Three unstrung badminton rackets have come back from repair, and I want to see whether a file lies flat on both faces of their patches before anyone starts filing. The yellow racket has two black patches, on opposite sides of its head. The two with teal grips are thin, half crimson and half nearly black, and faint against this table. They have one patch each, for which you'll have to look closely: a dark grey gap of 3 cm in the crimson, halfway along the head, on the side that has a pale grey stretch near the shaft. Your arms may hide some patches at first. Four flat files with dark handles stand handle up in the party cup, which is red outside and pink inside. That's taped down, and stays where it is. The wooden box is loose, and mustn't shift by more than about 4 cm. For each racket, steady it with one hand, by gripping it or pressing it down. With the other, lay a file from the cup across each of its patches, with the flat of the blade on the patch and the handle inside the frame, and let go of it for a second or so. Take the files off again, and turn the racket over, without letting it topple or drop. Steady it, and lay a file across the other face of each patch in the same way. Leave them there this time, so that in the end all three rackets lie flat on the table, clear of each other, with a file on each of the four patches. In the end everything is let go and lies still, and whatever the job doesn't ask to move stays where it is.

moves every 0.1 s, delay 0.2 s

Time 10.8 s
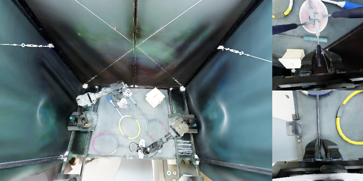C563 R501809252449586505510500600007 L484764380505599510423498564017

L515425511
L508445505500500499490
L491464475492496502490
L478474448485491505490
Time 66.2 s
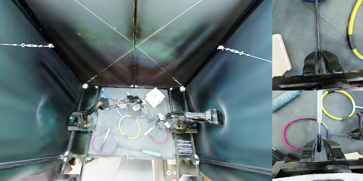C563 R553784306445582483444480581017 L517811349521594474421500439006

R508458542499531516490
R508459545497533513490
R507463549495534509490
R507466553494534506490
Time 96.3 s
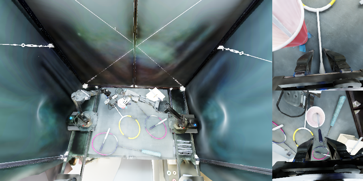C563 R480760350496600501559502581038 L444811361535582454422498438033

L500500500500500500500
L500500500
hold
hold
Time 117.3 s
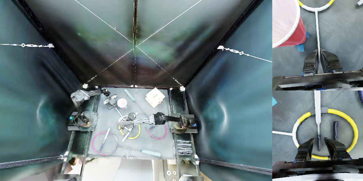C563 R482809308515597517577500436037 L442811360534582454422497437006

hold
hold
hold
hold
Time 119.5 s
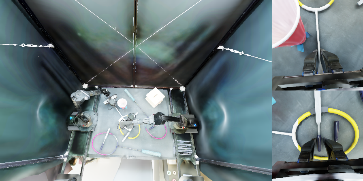C563 R482810308515597517577500436017 L442811360534582454422497437006

R500500500500500500484
R500499499500500500484
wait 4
R503486502
R504472504500498500490
R512467512500486501490
R518466519499474502490
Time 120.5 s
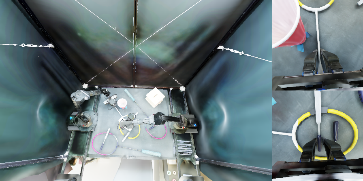C563 R482808308516597518577498437017 L442811360534582454422497437006

R524475525499468502490
R526482527499466502490
R528489527499466502490
R529492526499466502490
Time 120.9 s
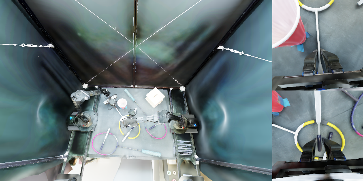C563 R490801315509598520595497470017 L442811360534582454422497437006

R529494526499465502490
R529495526499465502490
R528498525499465502490
R528500525499466502490
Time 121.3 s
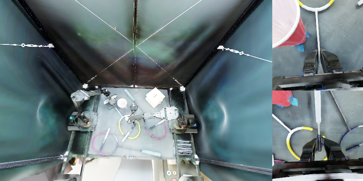C563 R500799325498598519598498520017 L442811360534582454422497437006

R528505523499467502490
R526508521499468502490
R518517513499478501490
R510524506499488501490
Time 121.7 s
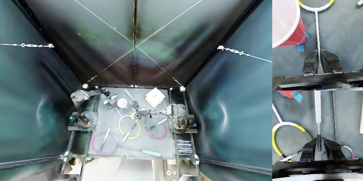C563 R508801332490598515583499556017 L442811360534582454422497437006

R504523501499495501490
R504524498
R505518499
R504511499
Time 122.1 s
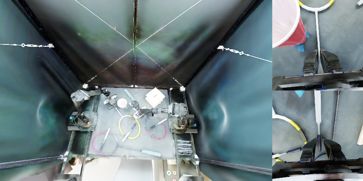C563 R509806334487598514577502564017 L442811360534582454422497437006

R505508499
R505507499
R505508499
R504507499
R504506500500500498517
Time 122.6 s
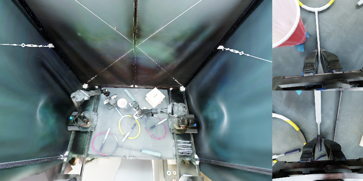C563 R509808334487598513576501565017 L442811360534582454422497437006

R502503500500500499517
R502502500500500500514
hold
hold
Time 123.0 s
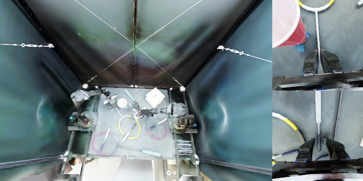C563 R510809334488598513576501565033 L442811360534582454422497437006

hold
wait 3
R498484498
R498471496
R492467490500488504505
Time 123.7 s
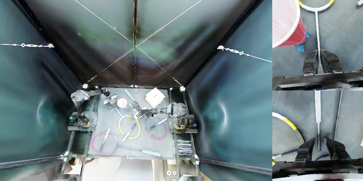C563 R511810334489598513577500564033 L442811360534582454422497437006

R485470483500476508505
R483478476499469511500
R485483472499467511500
R485487471499466511500
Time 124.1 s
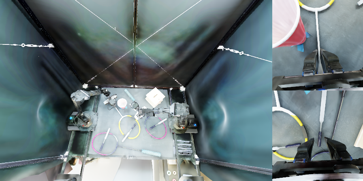C563 R508801330481598509560504580037 L442811360534582454422497437006

R485488471499466511500
R486490470499467511500
R486490470498467511500
R485491469498467511500
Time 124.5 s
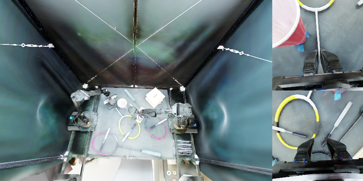C563 R503799320467594496514510598037 L442811360534582454422497437006

R486491470498468511500
R485493470498468511500
R486495471497469510500
R486498471497469509500
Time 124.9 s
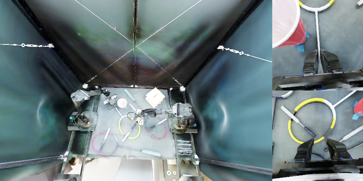C563 R500796311461590481475509596037 L442811360534582454422497437006

R484497472497469509500
R484496473497469509500
R484497474497469509500
R487502479497475507500
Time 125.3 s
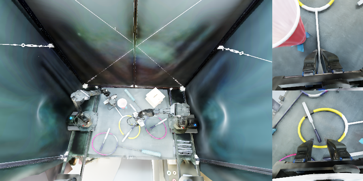C563 R496796301464585462433505574037 L442811360534582454422497437006

R490507484497481505500
R493505491498490503500
R494501495498496502500
R495498497
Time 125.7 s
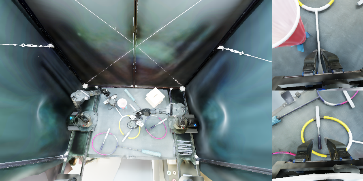C563 R494799296469583454419502559037 L442811360534582454422497437006

R496497498
R496496499
R496496499
R497498498
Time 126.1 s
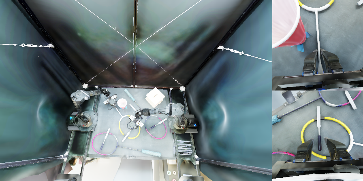C563 R494799296468582453419502558037 L442811360534582454422497437006

R498499499
hold
hold
hold
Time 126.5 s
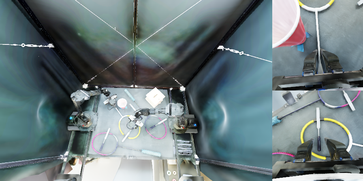C563 R493798296468582452419502558037 L442811360534582454422497437006

R500504500505500497500
R500507501510500493500
R501514500514500490500
R502518497516498489500
R500518497511498494500
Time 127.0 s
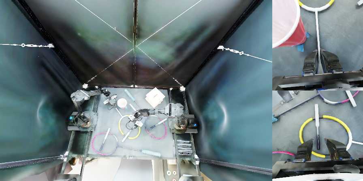C563 R493801298473588461420503560037 L442811360534582454422497437006

R500517497506497497500
R500515499
R499512499
R499508498
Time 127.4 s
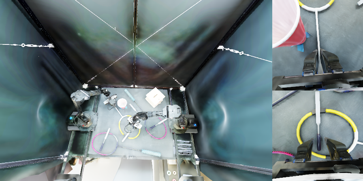C563 R493807297481593468419503559037 L442811360534582454422497437006

R499504496
R500501496
R500500496
R501500496
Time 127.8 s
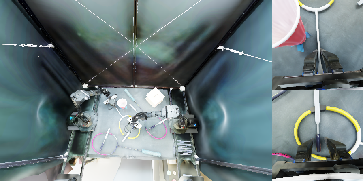C563 R493809297480593469419503559037 L442811360534582454422497437006

R500500497
R501500497500500500463
R501500497500500501463
R501500499500500500477
R502501499500500500484
